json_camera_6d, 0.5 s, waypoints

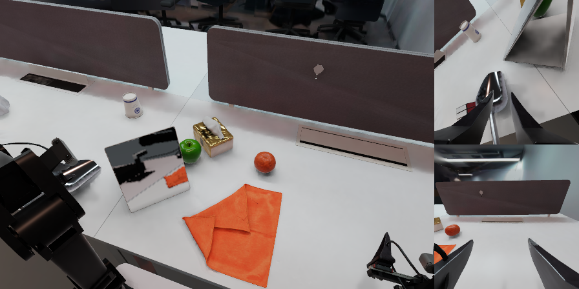R 396 205 518, 28 -71 64, 96 20 -20, 88. L -410 77 701, 27 2 96, 65 73 -19, 31. Camera 697, 0 -69 -73
{"right": {"position": [0.396, 0.205, 0.518], "rotation": [-0.013, -0.671, -0.741, 0.959, 0.200, -0.199], "gripper": 0.088}, "left": {"position": [-0.410, 0.077, 0.701], "rotation": [0.711, -0.679, -0.183, 0.651, 0.734, -0.193], "gripper": 0.031}}

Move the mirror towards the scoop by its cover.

{"right": {"position": [0.396, 0.205, 0.518], "rotation": [-0.013, -0.671, -0.742, 0.959, 0.200, -0.198], "gripper": 0.088}, "left": {"position": [-0.342, 0.045, 0.690], "rotation": [0.847, -0.377, -0.375, 0.371, 0.924, -0.093], "gripper": 0.030}}
